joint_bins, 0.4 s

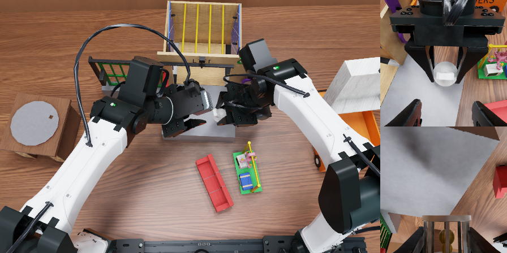R joints 20 103 81 -58 -30 102, 324 -50 130, -2 51 -86, -98 -16 -7, 34. L joints -24 86 66 -33 37 46, 307 8 200, 19 -74 -64, -98 -18 -8, 41. Camera 32 31 893, 33 0 -94, -2 -100 0

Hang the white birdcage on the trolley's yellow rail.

128 127 127 129 129 129 75 128 128 128 128 128 128 109
